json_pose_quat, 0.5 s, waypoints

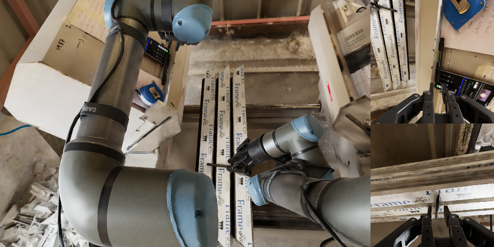R 522 15 176, 4 66 -75, -99 11 3, 28. L 720 181 524, 26 39 -88, -9 92 38, 20. Camera 3 9 1060, 61 16 -78, 9 -99 -13
{"right": {"position": [0.522, 0.015, 0.176], "rotation": [0.250, -0.621, 0.701, 0.246], "gripper": 0.028}, "left": {"position": [0.720, 0.181, 0.524], "rotation": [0.137, -0.017, 0.970, 0.199], "gripper": 0.020}}

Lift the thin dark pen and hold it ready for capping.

{"right": {"position": [0.522, 0.015, 0.175], "rotation": [0.251, -0.621, 0.701, 0.246], "gripper": 0.000}, "left": {"position": [0.719, 0.179, 0.526]}}
